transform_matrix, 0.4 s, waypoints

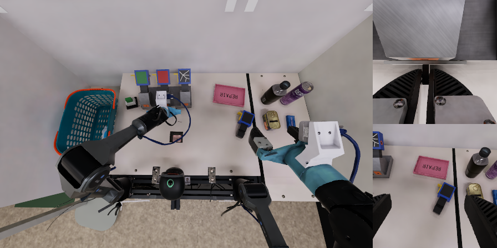R 201 -280 319, 74 3 -67, 4 -100 0, 96. L 380 91 25, 44 2 -90, 4 -100 0, 8. Camera 111 -27 698, 28 1 -96, 1 -100 -1
right matrix: 0.668 0.042 0.743 0.201 0.025 -0.999 0.034 -0.280 0.744 -0.004 -0.668 0.319; gripper: 0.096
left matrix: 0.897 0.041 0.440 0.380 0.037 -0.999 0.019 0.091 0.440 -0.001 -0.898 0.025; gripper: 0.008

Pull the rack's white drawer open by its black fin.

left matrix: 0.909 0.040 0.416 0.323 0.037 -0.999 0.016 0.089 0.416 0.000 -0.909 0.024; gripper: 0.000
